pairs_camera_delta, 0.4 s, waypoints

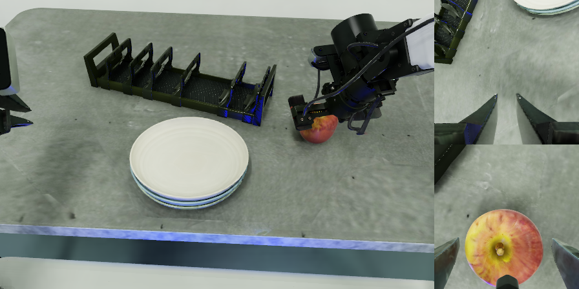R 196 -46 663, -13 28 95, 97 -16 18, 88. L -269 -40 483, 22 16 96, 22 95 -21, 16. Camera 474, 2 -71 -70

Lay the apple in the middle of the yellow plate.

R: position x=-1 y=+5 z=+8 rotation rx=+0.1 ry=+0.0 rz=+0.4 | L: rotation rx=+0.1 ry=+0.0 rz=+0.0 grip=+1
